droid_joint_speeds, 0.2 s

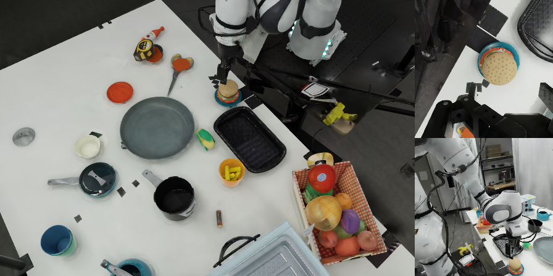R joints -11 -7 -3 -161 1 155 54, 357 -87 128, -1 1 -100, 92 38 0, 88. Camera 957 402 1023, -36 -35 -86, -70 71 0

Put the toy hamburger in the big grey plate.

[-0.01, 0.02, 0.01, -0.01, -0.06, 0.04, 0.05, 0.00]
